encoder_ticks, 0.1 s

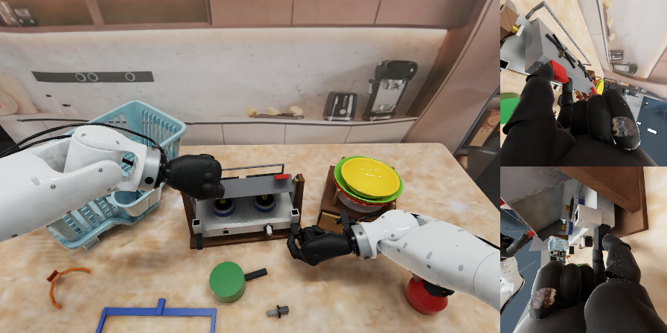R joints -42 -50 4 -53 -125 34 -65, 465 -117 54, 65 42 -64, 45 -88 -13, 15, tips 0 -137 182, -3 -158 180, -10 -140 106, 3 -137 95, 18 -130 87. L joints 29 -36 -17 -99 108 -29 29, 490 98 229, 42 5 -90, 13 -99 0, 28, tips -5 135 182, -4 174 179, -15 141 92, 4 140 85, 17 139 82. Camera 92 -13 692, 70 2 -71, 2 -100 -1
1569,1476,2096,1446,623,2431,1308,15,0,-137,182,-3,-158,180,-10,-140,106,3,-137,95,18,-130,87,2381,1644,1852,919,3275,1715,2378,28,-5,135,182,-4,174,179,-15,141,92,4,140,85,17,139,82

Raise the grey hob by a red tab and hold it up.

1569,1476,2096,1446,623,2431,1308,0,-1,-138,182,-3,-159,181,-10,-140,106,3,-137,95,18,-130,87,2331,1594,1843,1015,3244,1640,2434,0,-5,135,182,-4,174,179,-15,141,92,4,140,85,17,139,81
